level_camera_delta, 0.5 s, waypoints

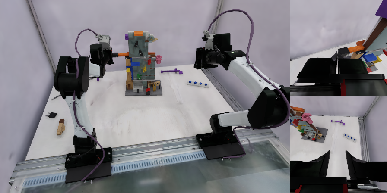R 290 457 822, -20 44 88, 98 0 22, 54. L -200 469 960, 19 -2 98, 98 1 -19, 0. Camera 727, 0 63 77, 100 0 0

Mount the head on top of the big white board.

R500500500500500500499 L524499503500504500500
